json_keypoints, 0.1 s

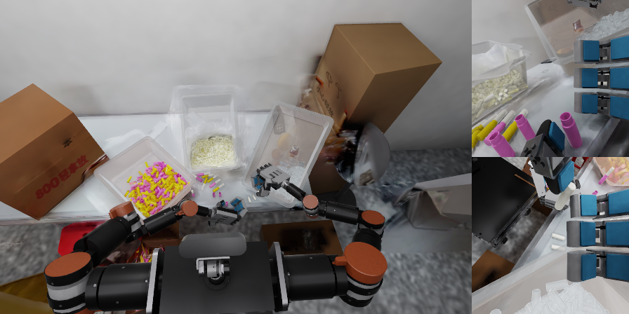R 437 -187 176, -34 24 -91, -94 -8 33, 3, tips -100 -73 130, -85 -90 120, -54 -96 104, -29 -110 98. L 446 -38 36, 98 -13 -17, -12 -99 5, 25, tips -100 69 133, -93 106 130, -66 119 127, -38 131 119. Camera -103 -37 1370, 53 -4 -84, -5 -100 1
{"right": {"points": [478.5, -215.1, 284.7, 448.0, -185.7, 171.9, 426.8, -187.6, 179.4], "thumb": [-99.5, -73.3, 130.1], "index": [-85.2, -89.9, 119.7], "middle": [-54.5, -95.6, 104.3], "ring": [-29.3, -109.9, 98.4]}, "left": {"points": [328.7, -22.1, 56.1, 443.3, -59.8, 37.1, 448.8, -15.4, 34.9], "thumb": [-100.4, 68.8, 133.4], "index": [-93.1, 105.6, 129.7], "middle": [-65.9, 119.3, 126.7], "ring": [-37.9, 130.6, 118.8]}}

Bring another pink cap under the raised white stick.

{"right": {"points": [478.5, -215.1, 284.8, 447.6, -185.6, 172.2, 427.2, -187.5, 179.4], "thumb": [-99.3, -73.1, 130.3], "index": [-85.3, -90.0, 119.8], "middle": [-54.3, -95.3, 103.9], "ring": [-29.2, -109.7, 98.1]}, "left": {"points": [328.0, -22.8, 55.9, 442.3, -62.0, 37.0, 448.2, -14.9, 34.7], "thumb": [-100.8, 69.1, 133.2], "index": [-92.9, 105.4, 129.5], "middle": [-65.7, 118.9, 126.4], "ring": [-37.7, 130.3, 118.4]}}
